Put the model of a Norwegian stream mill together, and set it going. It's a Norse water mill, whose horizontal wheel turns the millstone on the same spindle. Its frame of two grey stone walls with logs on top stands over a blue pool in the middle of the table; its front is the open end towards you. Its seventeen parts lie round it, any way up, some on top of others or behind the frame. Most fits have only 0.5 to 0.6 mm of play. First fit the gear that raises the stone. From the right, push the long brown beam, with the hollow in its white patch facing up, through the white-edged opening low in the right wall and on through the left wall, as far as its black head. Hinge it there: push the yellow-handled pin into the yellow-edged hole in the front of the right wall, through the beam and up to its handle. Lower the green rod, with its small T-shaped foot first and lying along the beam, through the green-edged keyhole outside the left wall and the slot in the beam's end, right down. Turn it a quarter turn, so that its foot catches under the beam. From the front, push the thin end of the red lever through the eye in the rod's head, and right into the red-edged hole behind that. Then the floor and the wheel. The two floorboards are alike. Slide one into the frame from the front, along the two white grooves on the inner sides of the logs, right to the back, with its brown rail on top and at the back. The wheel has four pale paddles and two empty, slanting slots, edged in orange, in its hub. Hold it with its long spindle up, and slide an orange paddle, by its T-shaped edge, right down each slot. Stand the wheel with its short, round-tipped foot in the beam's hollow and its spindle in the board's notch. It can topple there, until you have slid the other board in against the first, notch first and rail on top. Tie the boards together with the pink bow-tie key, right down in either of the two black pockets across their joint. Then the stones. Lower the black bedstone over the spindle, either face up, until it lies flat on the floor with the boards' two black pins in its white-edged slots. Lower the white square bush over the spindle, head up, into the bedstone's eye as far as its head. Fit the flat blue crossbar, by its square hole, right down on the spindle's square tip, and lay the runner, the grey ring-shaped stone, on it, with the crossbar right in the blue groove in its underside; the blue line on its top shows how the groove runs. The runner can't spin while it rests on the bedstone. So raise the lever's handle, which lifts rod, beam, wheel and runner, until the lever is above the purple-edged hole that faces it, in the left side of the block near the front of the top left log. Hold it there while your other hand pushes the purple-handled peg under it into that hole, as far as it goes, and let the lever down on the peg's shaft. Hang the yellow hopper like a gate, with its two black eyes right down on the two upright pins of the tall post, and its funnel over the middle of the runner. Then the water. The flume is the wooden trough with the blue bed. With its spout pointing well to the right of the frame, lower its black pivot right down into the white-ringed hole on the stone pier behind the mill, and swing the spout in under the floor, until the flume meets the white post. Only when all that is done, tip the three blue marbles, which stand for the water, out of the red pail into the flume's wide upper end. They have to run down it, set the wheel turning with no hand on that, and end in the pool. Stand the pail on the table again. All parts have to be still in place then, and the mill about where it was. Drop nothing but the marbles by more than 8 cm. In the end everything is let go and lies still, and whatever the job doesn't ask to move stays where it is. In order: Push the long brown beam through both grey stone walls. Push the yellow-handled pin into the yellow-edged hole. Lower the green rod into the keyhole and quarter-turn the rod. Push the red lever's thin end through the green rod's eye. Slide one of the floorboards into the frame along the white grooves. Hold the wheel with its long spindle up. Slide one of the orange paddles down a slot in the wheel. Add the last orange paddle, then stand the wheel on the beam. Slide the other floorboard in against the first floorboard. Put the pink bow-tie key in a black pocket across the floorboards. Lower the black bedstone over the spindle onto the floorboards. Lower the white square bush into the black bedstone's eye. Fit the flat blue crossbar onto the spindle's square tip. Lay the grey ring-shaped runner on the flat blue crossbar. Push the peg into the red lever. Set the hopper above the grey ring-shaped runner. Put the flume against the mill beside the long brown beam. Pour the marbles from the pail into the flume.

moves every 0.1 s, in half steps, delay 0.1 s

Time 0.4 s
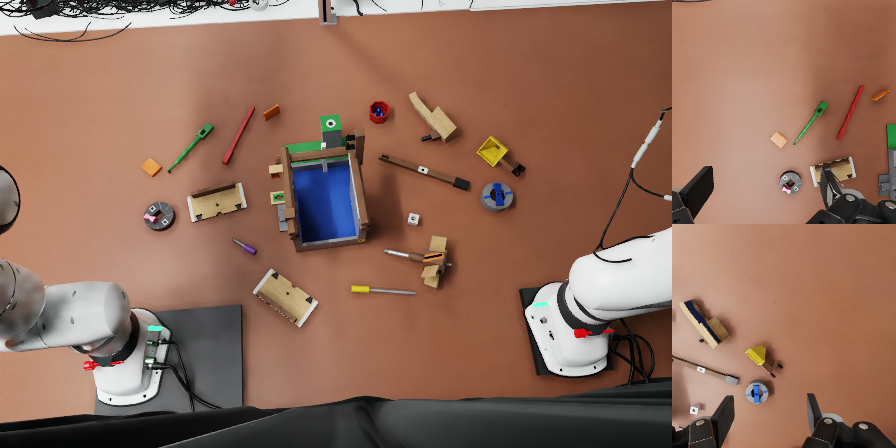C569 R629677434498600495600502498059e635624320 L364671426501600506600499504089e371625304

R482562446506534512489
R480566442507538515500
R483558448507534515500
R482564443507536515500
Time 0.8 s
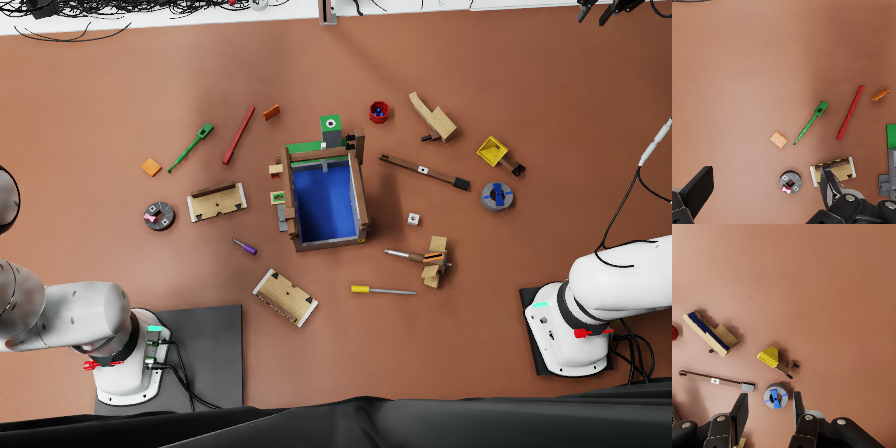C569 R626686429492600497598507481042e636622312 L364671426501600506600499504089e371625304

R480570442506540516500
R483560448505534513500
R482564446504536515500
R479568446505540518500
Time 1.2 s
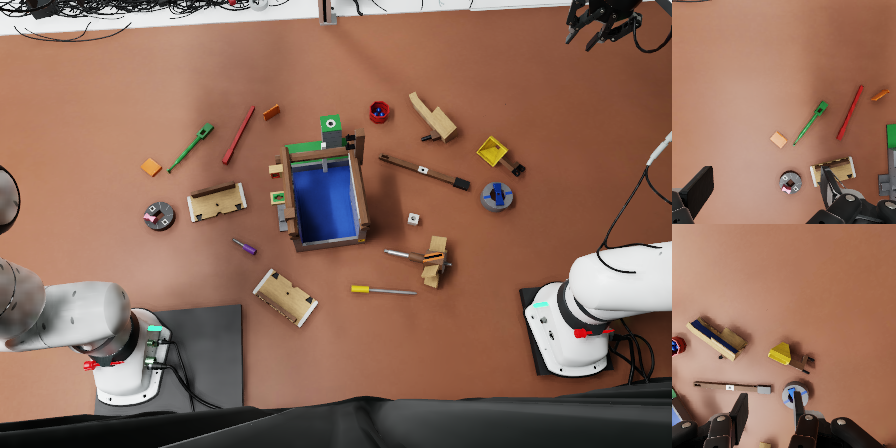C569 R623696423485599499593514465042e636621304 L364671426501600506600499504089e371625304

R482558453504536515500
R481562450504538515500
R478566448503540517500
R482556453502534514500
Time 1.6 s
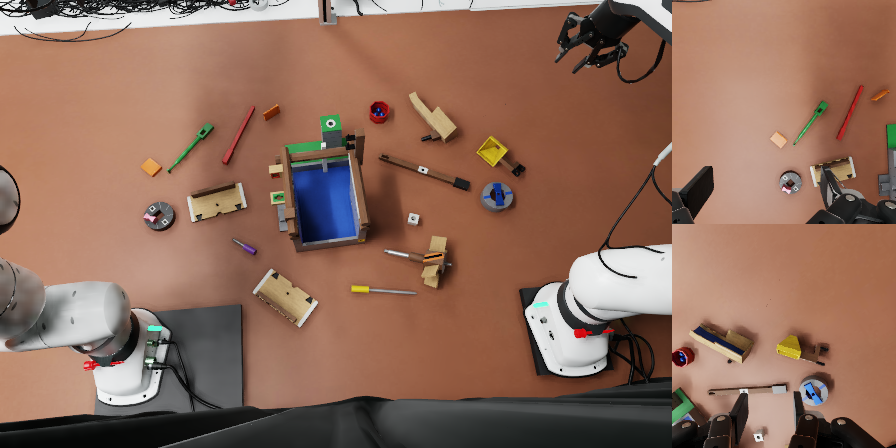C569 R620706418478598502584520449042e637621298 L364671426501600506600499504089e371625304

R481562450502536514500
R480566449501540516500
R481554455502534514500
R482560453500536514500
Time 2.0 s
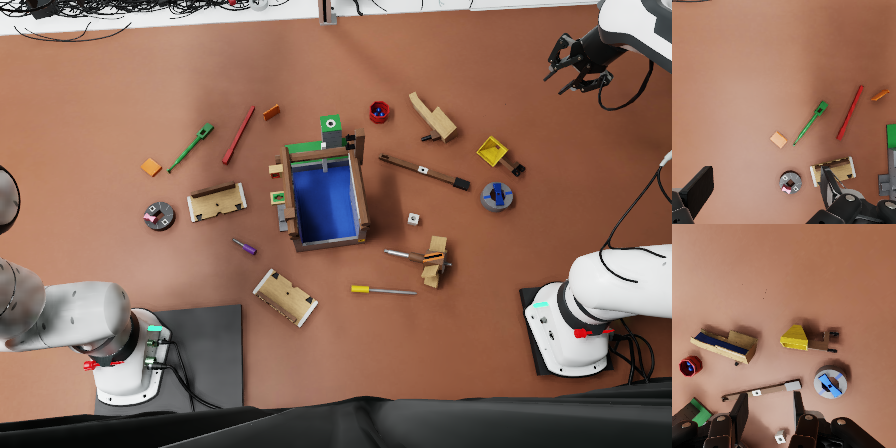C569 R617716412472596505572525436042e637622292 L364671426501600506600499504089e371625304

R480564452498540516500
R483554458500534514500
R482560456498536516500
R480564456497540518500
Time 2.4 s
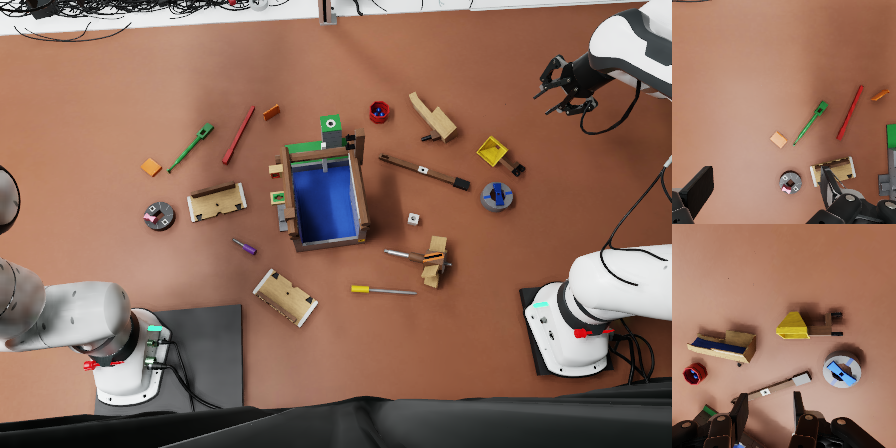C569 R614726407465593508559528424042e637622289 L364671426501600506600499504089e371625304

R482554460497534515500
R478558458497536515500
R474562457495538518500
R477552464497532515500
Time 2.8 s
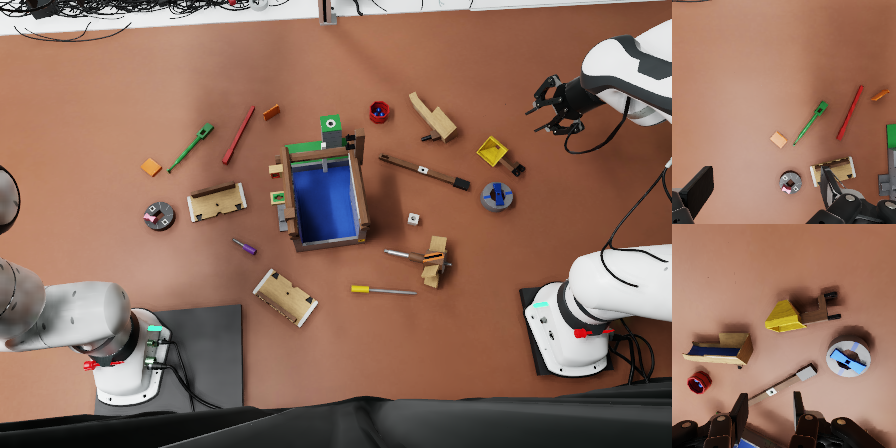C569 R612735402459591511542530414042e638622288 L364671426501600506600499504089e371625304

R476558461494534515500
R474564460493536517500
R477554467494532515500
R478564465491532516500
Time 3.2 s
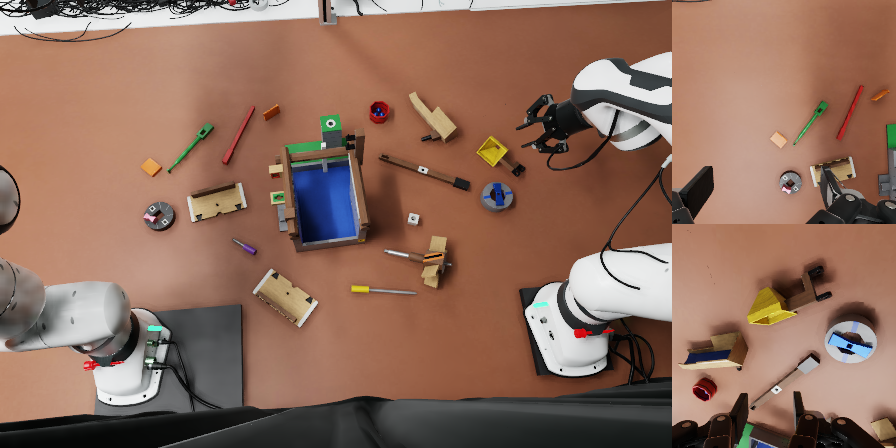C569 R608745396454587515525529408042e638622288 L364671426501600506600499504089e371625304

R477570467489534519500
R481562475491528516500
R481570472488528516500
R478574475487530518500
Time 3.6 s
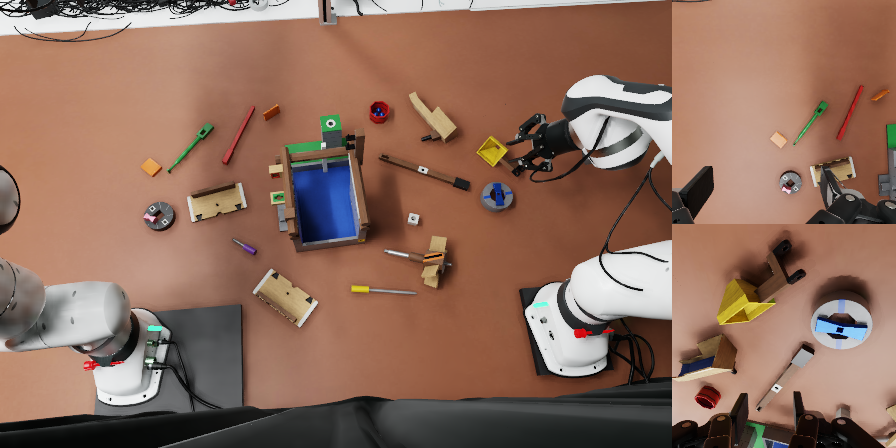C569 R603754391448583518507525403042e639622292 L364671426501600506600499504089e371625304

R482566480490526515500
R481574479490526515500
R477578481487528518500
R482568485488524514500
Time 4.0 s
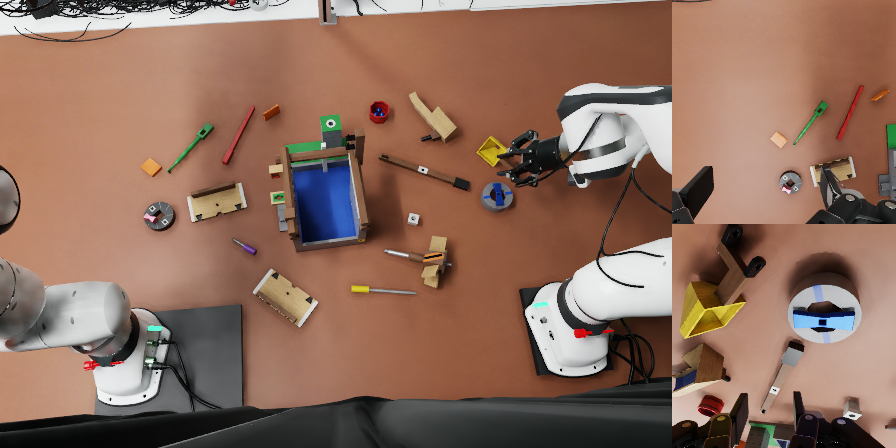C569 R599763387442579521490519402042e638621302 L364671426501600506600499504089e371625304

R478568489488522514500
R471560499488520516500
R467554506490520517500
R471546509491516516500
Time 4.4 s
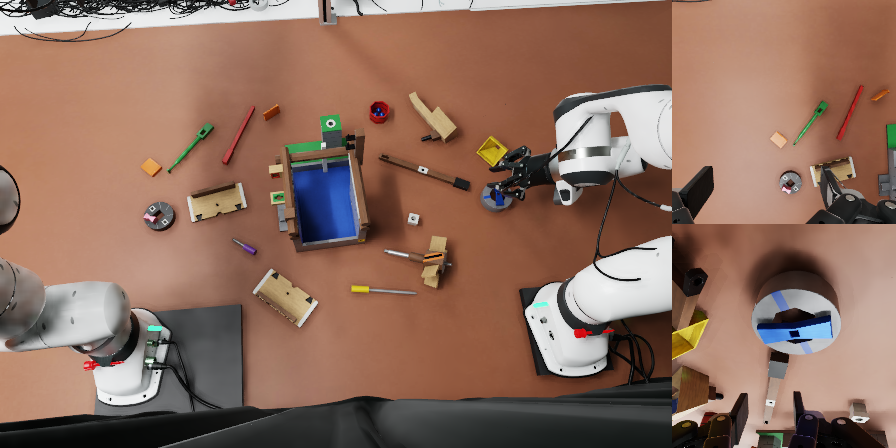C569 R596773384440576523477511403042e634622313 L364671426501600506600499504089e371625304

R475540512494514513500
R477532515495512511500
R477524515496510509500
R480520515498508510500
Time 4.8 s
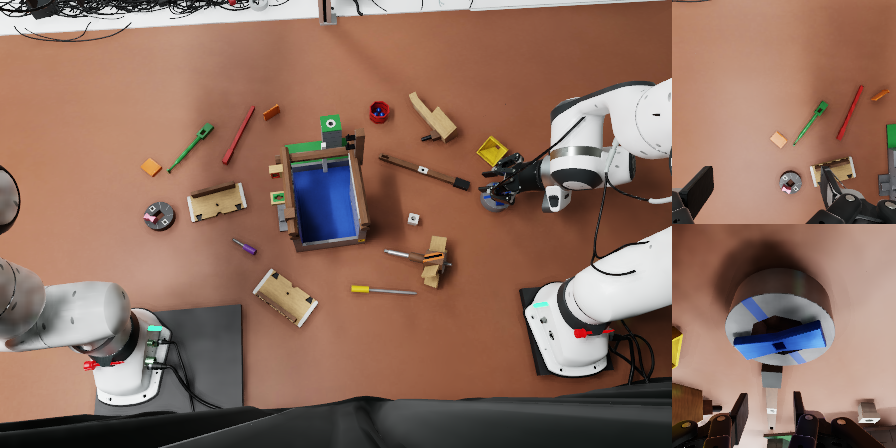C569 R593779384437574524469505405042e630624322 L364671426501600506600499504089e371625304

R481516513499508509500
R482516512499508509500
R482516512499506509500
R483514510500506507500
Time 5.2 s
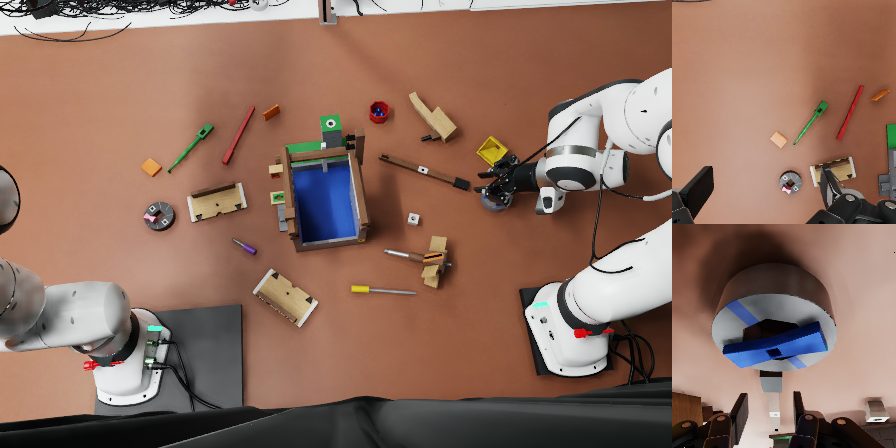C569 R591781385436572525465501406042e628626327 L364671426501600506600499504089e371625304

R486510510499504504500
R490504507
R490500507
R490498507
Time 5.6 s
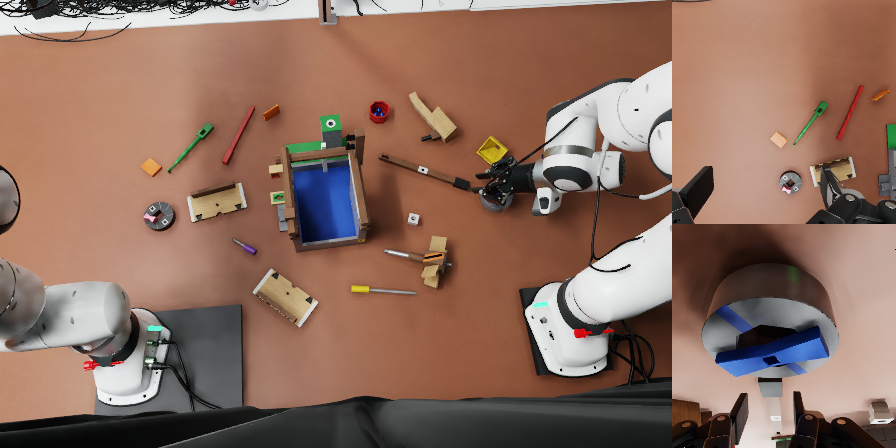C569 R590783385435572525464500407042e627627329 L364671426501600506600499504089e371625304

R491496506
R492498504
R496500502
hold
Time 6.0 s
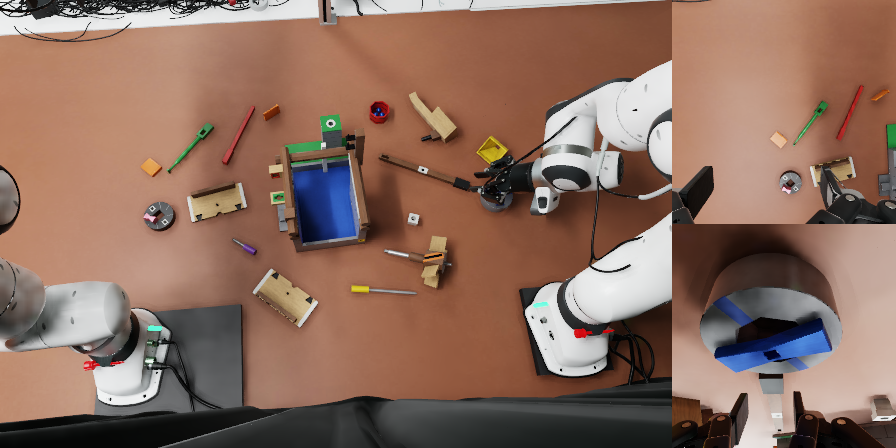C569 R589783386435571526463500407042e627627330 L364671426501600506600499504089e371625304

hold
hold
hold
hold
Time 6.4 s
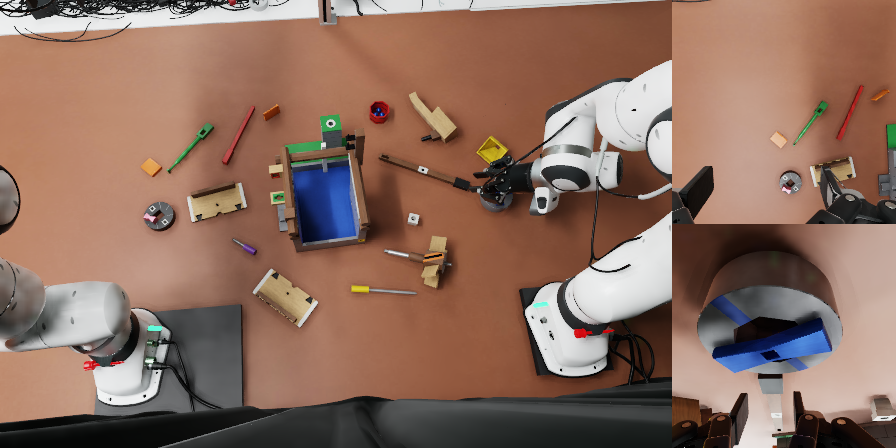C569 R589783386435571526463500407042e627627330 L364671426501600506600499504089e371625304

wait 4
R483492507499500494492
R465486515496500488492
R442466523490500476494
R424448527484500467500
R401426536483500458500
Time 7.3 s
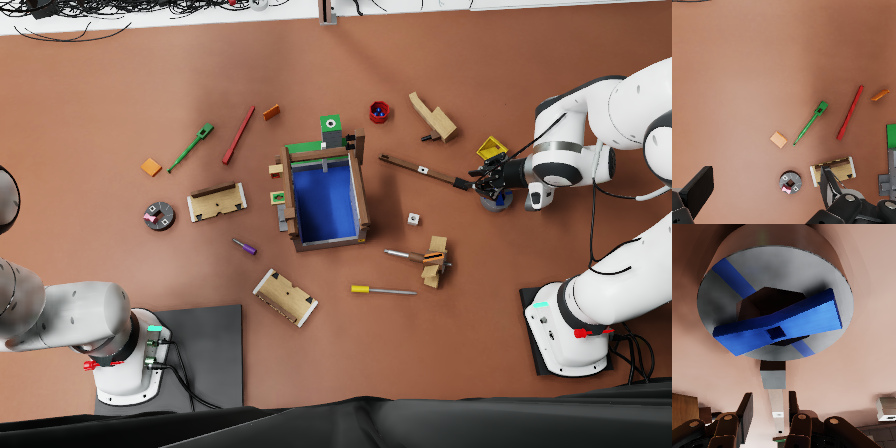C569 R584782388438575524464500407034e625627328 L364671426501600506600499504089e371625304

R390410545483502451500
R401440547486504454500
R417472544491506457500
R434498542494508464500
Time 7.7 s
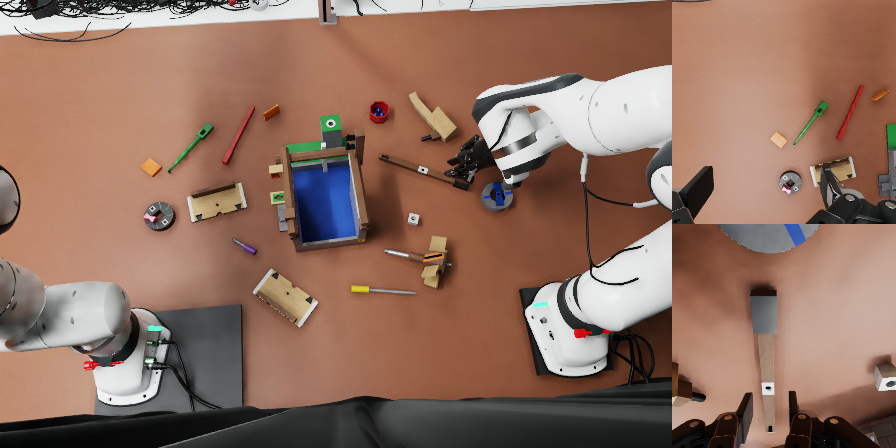C569 R569773392454588514467497406034e621626322 L364671426501600506600499504089e371625304

R447516536496508470500
R466530530497508476500
R480534528498508482500
R489530526500506486500
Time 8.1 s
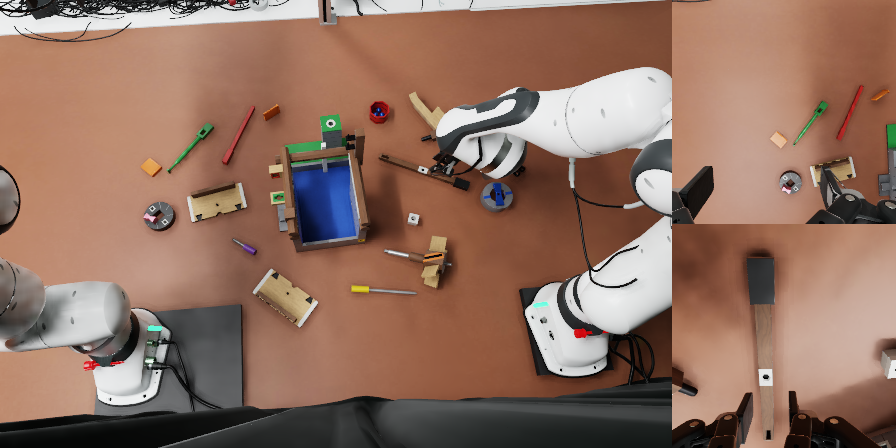C569 R561775395467594510466498406034e616628325 L364671426501600506600499504089e371625304

R490522525502506490500
R489516522503504492500
R488512521503504492500
R488510521503504492500
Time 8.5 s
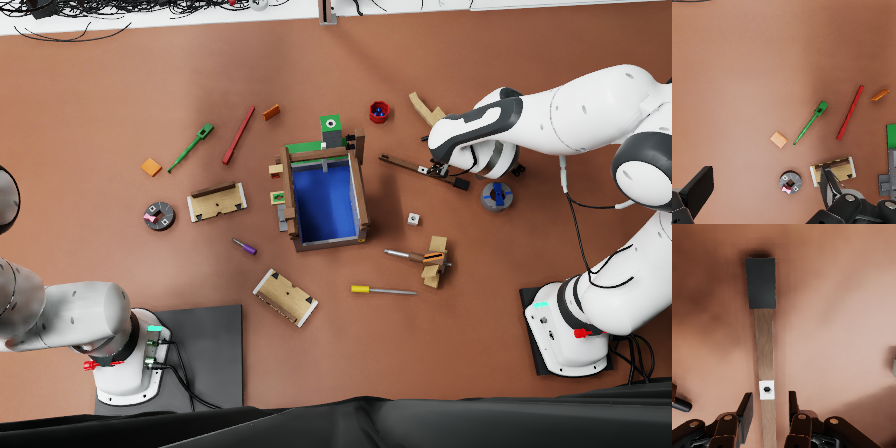C569 R561780396472596508465497406034e612630329 L364671426501600506600499504089e371625304

R487510518505504493500
R488504516505502496500
R490500517505502496500
R493494517507502497500
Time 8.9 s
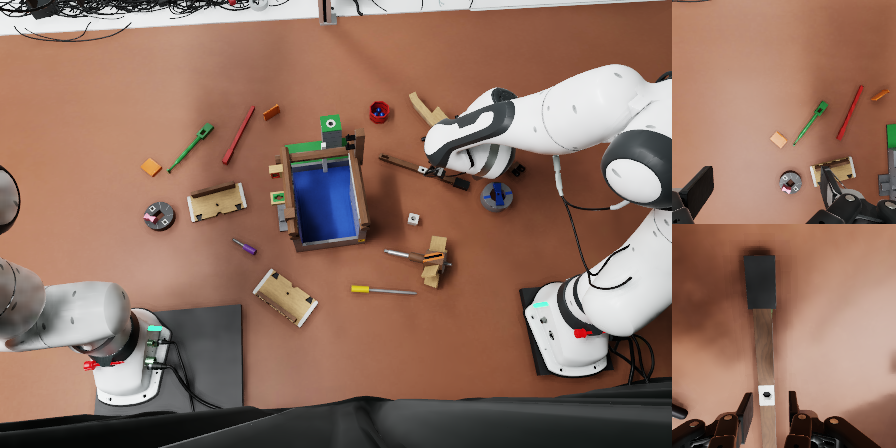C569 R560782396475597507465497406034e610631330 L364671426501600506600499504089e371625304

R493492517506504499500
R491492516506504499500
R491490516506502499500
R492492511
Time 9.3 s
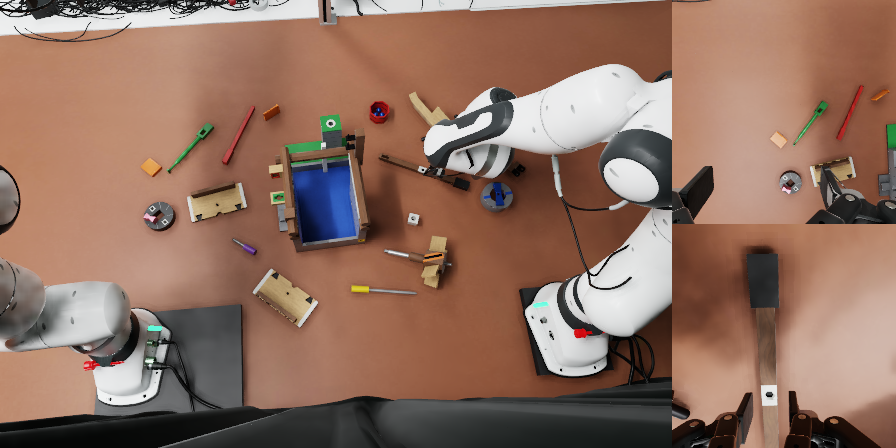C569 R560782397475597508464498407034e610632331 L364671426501600506600499504089e371625304

R495496507
hold
hold
hold
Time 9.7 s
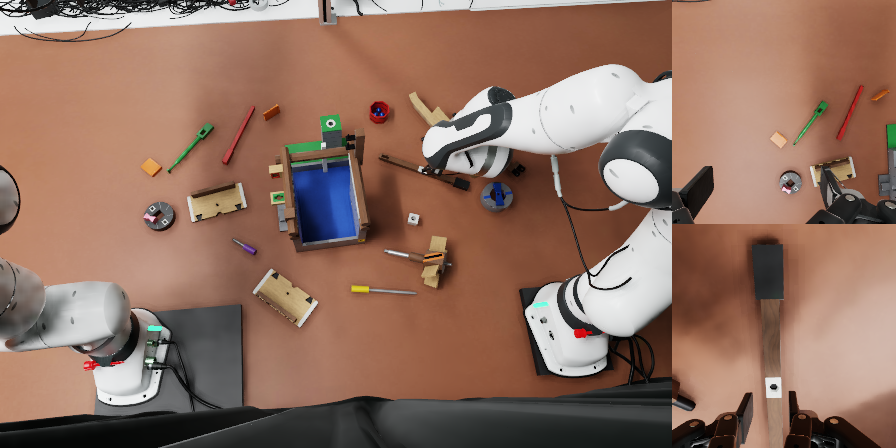C569 R559781398476597509464500407034e610632331 L364671426501600506600499504089e371625304

hold
R517498493502500504509
R535496485505500511509
R562490475507500517506
R583480466508498523500
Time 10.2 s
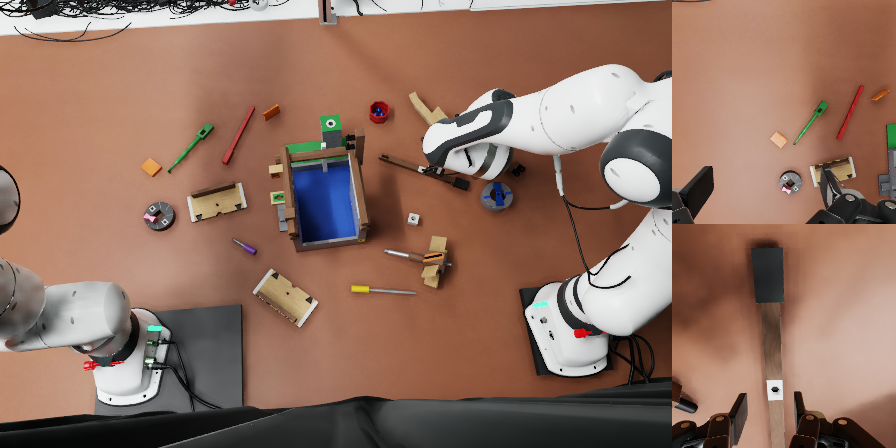C569 R561782398473596511462500407043e610631331 L364671426501600506600499504089e371625304

R570474471509496519500
R569462468509494521500
R565456460510494527500
R568454452510494531500
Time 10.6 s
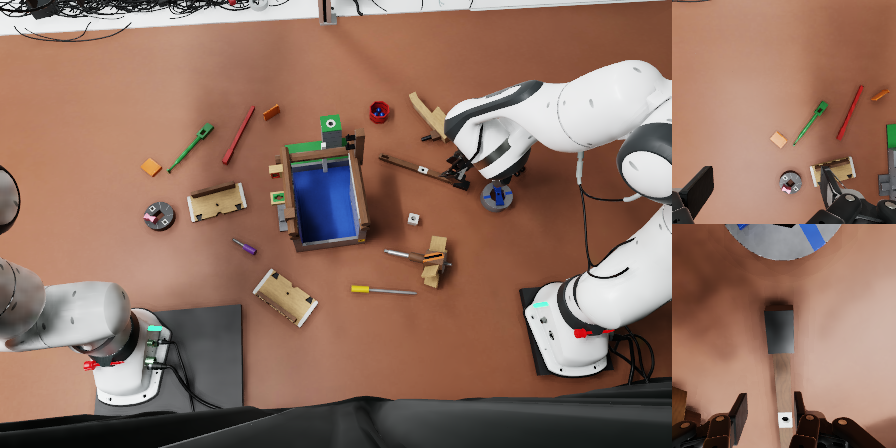C569 R573782395467593515461501408043e616629330 L364671426501600506600499504089e371625304

R575452453513494534500
R578452455515494535500
R576452455516496536500
R551456465514496529500
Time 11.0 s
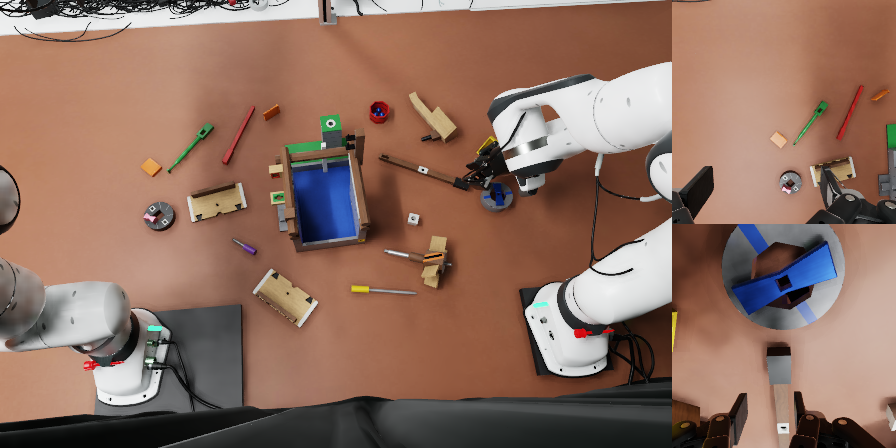C569 R585779390456588517462499407043e623626324 L364671426501600506600499504089e371625304

R538474470515498530500
R525490476515498530500
R522504479515498530500
R516502487514498522500
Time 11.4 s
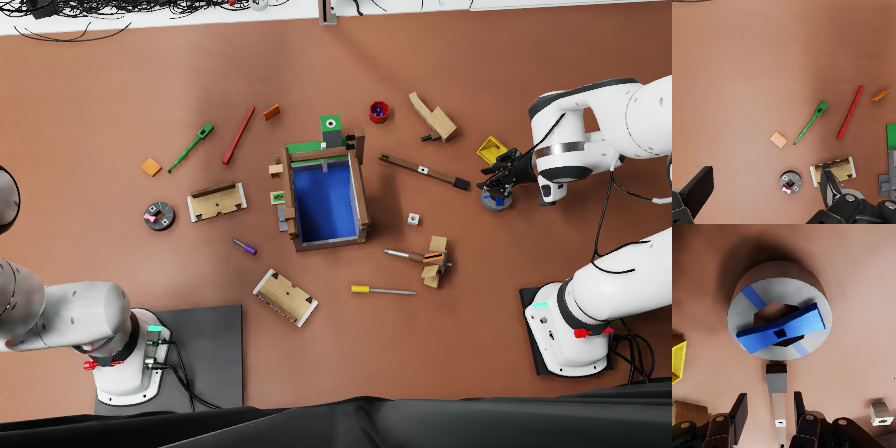C569 R593778385445581520463498407043e629624320 L364671426501600506600499504089e371625304

R501506498512500518500
R484506506511500515500
R474508509510498514500
R476510513510500514500
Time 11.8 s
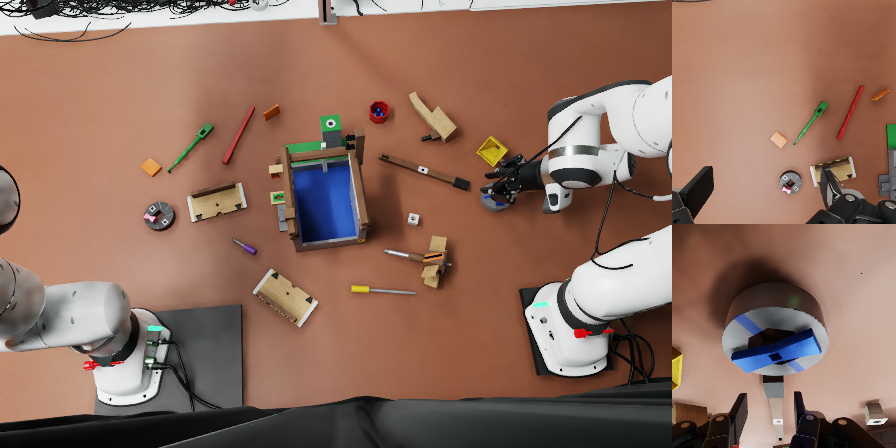C569 R595780383440577522464498407043e630625323 L364671426501600506600499504089e371625304

R478510517509500511500
R481508521509500511500
R481508521509502511500
R483506520509502511500
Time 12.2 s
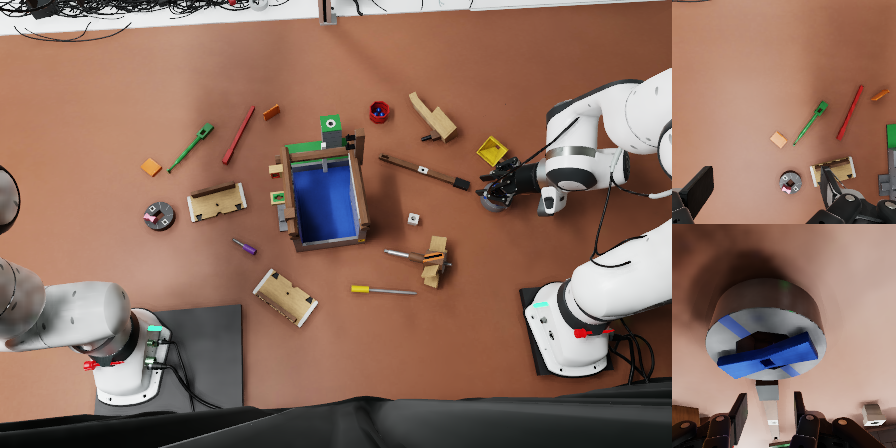C569 R592782383437575522464498407043e629626327 L364671426501600506600499504089e371625304

R489502519509502509500
R493498517509502509500
R495494518510502507500
R495490518510502507500
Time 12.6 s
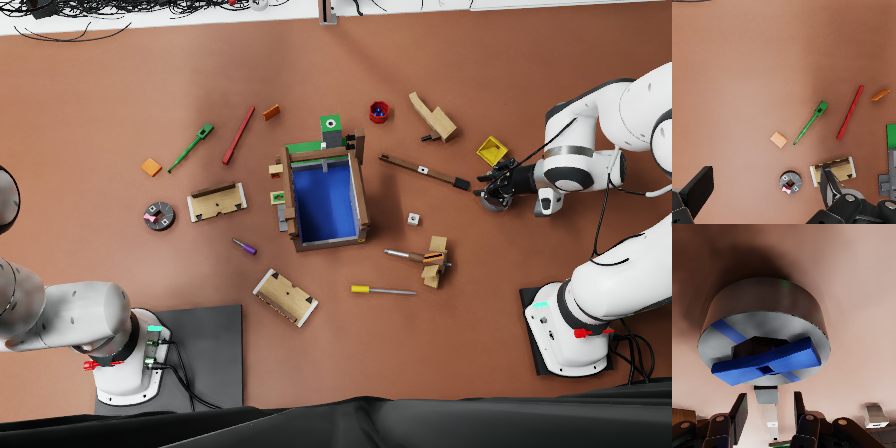C569 R591784384436574522465498407043e628627330 L364671426501600506600499504089e371625304

R496490517508502506500
R496492512507502505500
R497494508
R498498503
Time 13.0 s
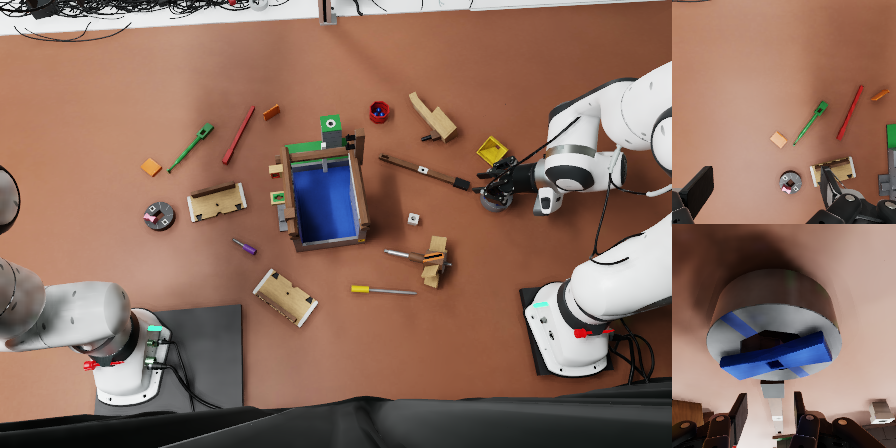C569 R591783386435571525464500407043e629627330 L364671426501600506600499504089e371625304

hold
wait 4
R494504498
R490508500
R483514503
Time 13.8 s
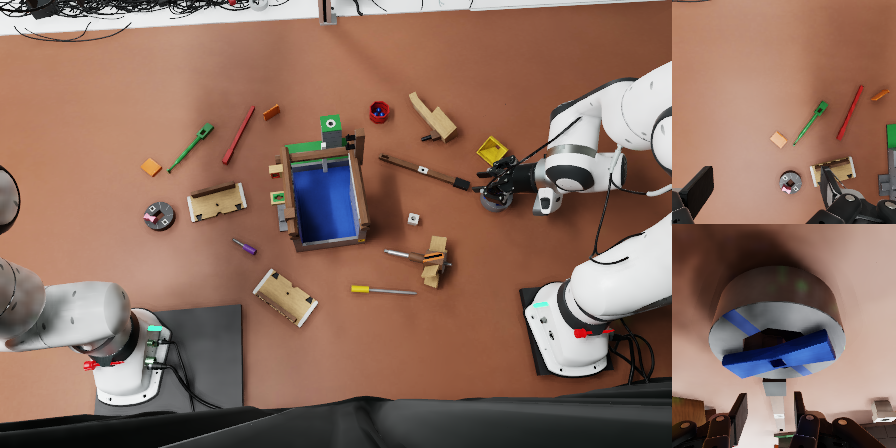C569 R590783386434571526463500407043e629627331 L364671426501600506600499504089e371625304

R478520507
R477524508
R477526508
R479522505
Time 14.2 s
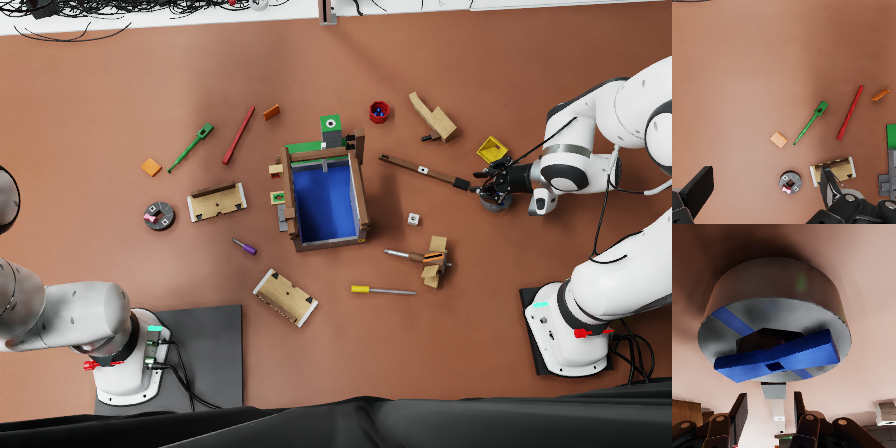C569 R588785387434570527463501407043e628628333 L364671426501600506600499504089e371625304

R480520503
R480518503
R483514503
R483514503
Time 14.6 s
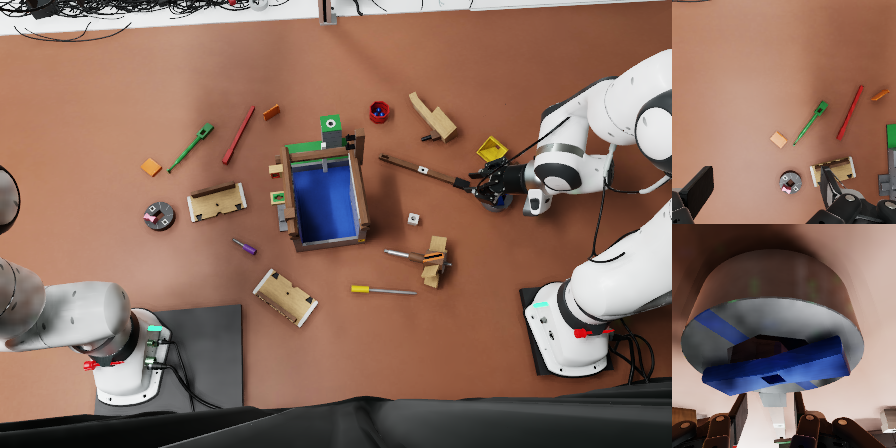C569 R586788388434570527463500407043e626630337 L364671426501600506600499504089e371625304

R485514504
R487510501
R490508500
R491504499
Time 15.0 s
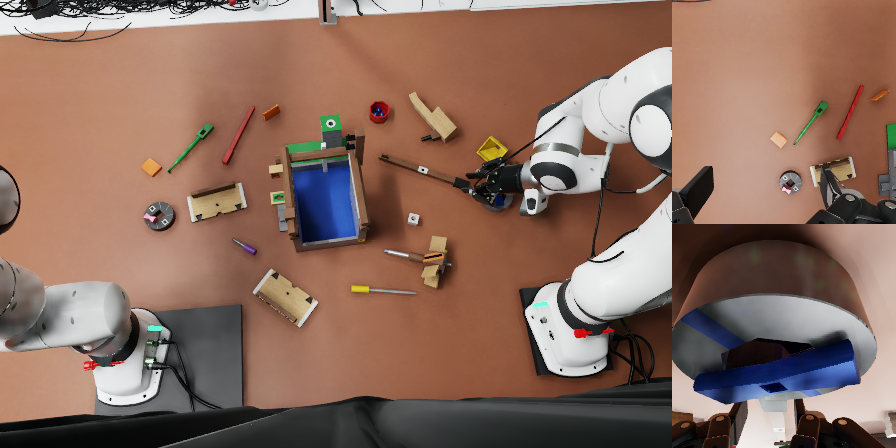C569 R585789388434570527463500407043e625631339 L364671426501600506600499504089e371625304

R494502498
R494502498
R494500498
R495500497
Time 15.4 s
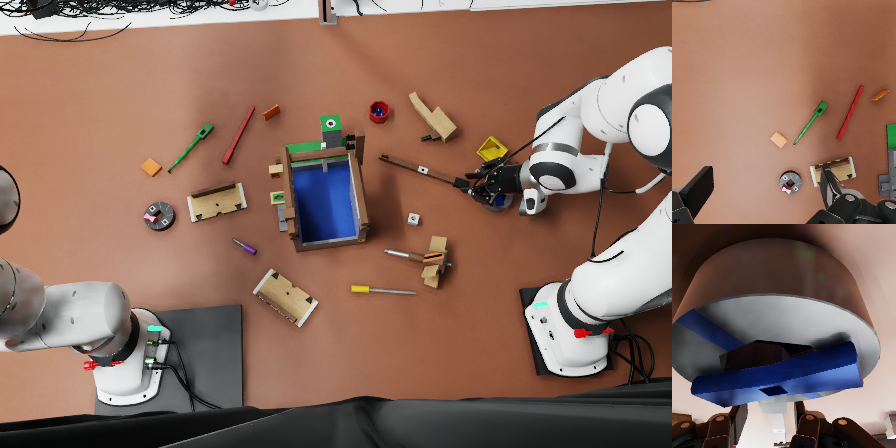C569 R584789388434570526463500407043e625632339 L364671426501600506600499504089e371625304

R498502499
hold
hold
R504500501
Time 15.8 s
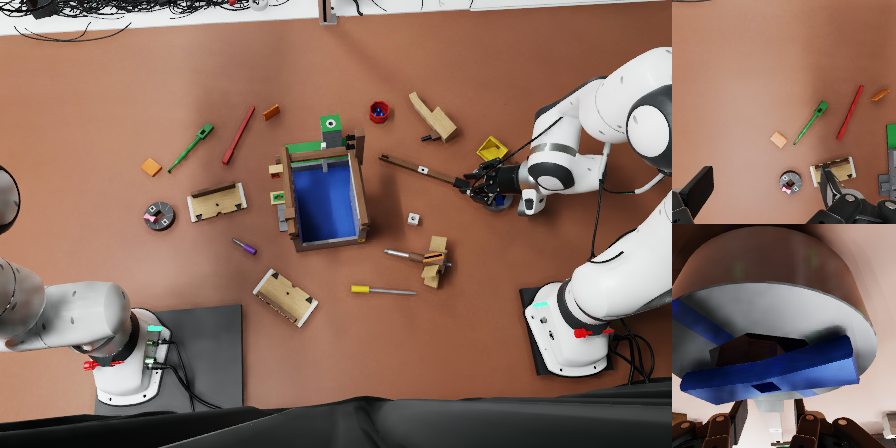C569 R584789388434570526464500407043e625632339 L364671426501600506600499504089e371625304

R504500501
R504500501
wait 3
R500502500
R497504500
hold
hold
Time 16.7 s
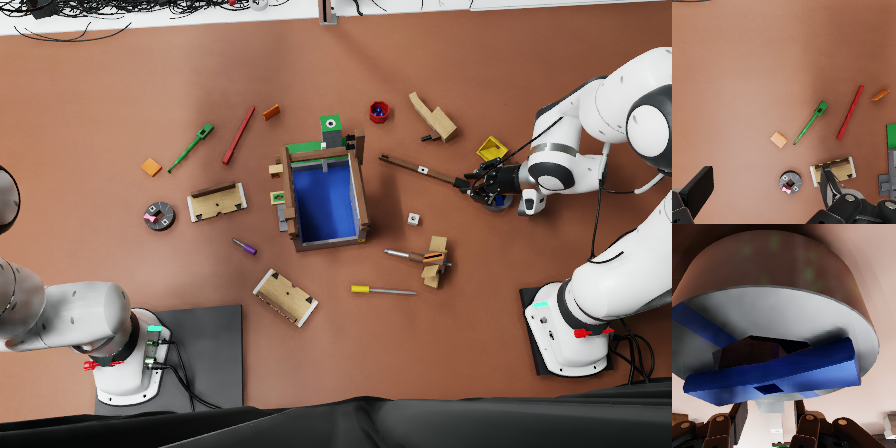C569 R584790388434571526464500407043e625632339 L364671426501600506600499504089e371625304

R500502500500500500460
R502502501500500500460
R502502501500500500461
R502502501500500500472
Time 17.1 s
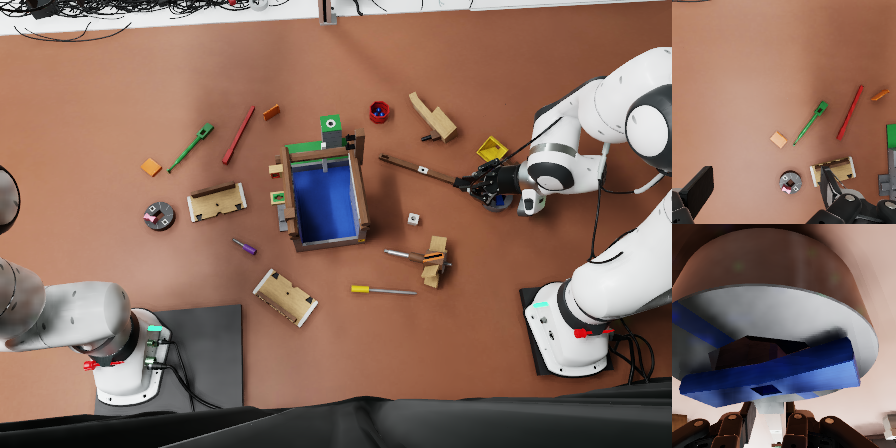C569 R583790388434571526464500407026e624632339 L364671426501600506600499504089e371625304

R502502501500500500476
R502502501500500500477
R502502501500500500477
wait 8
R502484501
R502464501
R501442498498492499490
R500420497498484499490
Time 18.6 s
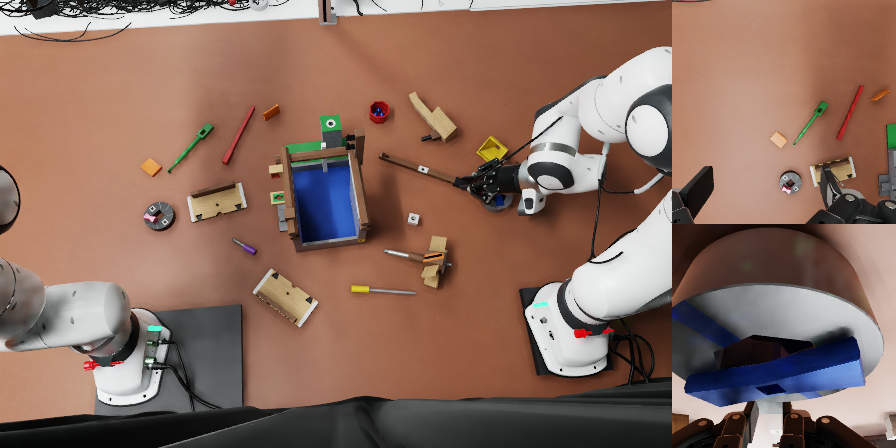C569 R584789388434571525464500407024e625631339 L364671426501600506600499504089e371625304

R493402490500472500490
R488394482501462498490
R478408462501456498490
R469426444500452500490
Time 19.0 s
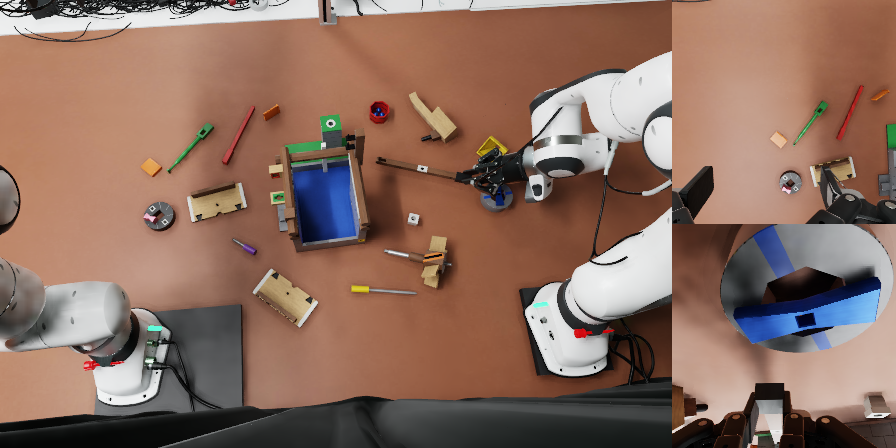C569 R583781389432572514480500402024e627628332 L364671426501600506600499504089e371625304

R463464437500452503490
R459492437497454505490
R464506447495462507490
R468516463495472507490
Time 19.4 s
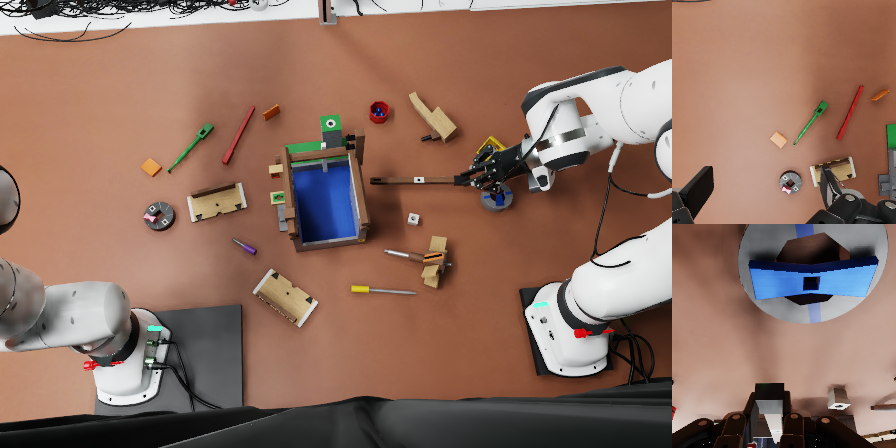C569 R580777384431573500502501400024e628626328 L364671426501600506600499504089e371625304

R472518478498478506490
R474518482498482506490
R477512484498486506490
R476508485498488506490
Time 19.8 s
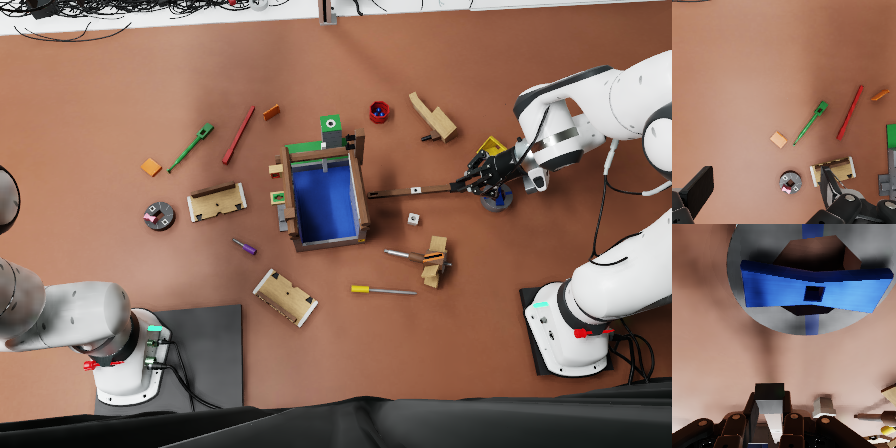C569 R578781382431572493510501401024e626628333 L364671426501600506600499504089e371625304

R478504487498492506490
R476504485498492506490
R476504485498494506490
R475500487498496506490
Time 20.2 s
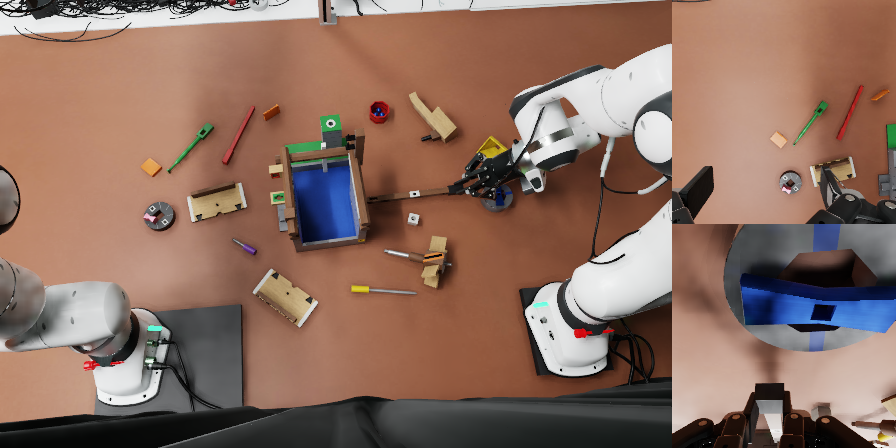C569 R578784381431572491513500401024e625630336 L364671426501600506600499504089e371625304

R476494488498496506490
R477488491499498504490
R477484491501498506490
R478484489501498506490
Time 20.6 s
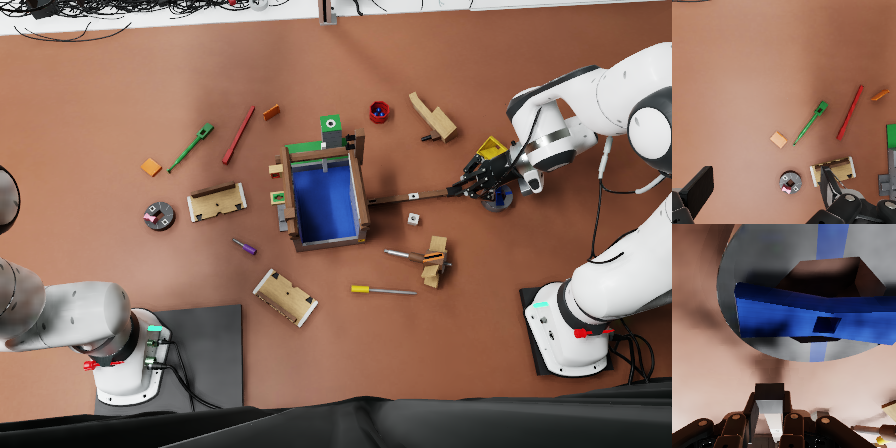C569 R577786381432572490514500401024e624631338 L364671426501600506600499504089e371625304

R481484489
R483484490
R490486493
R495486497
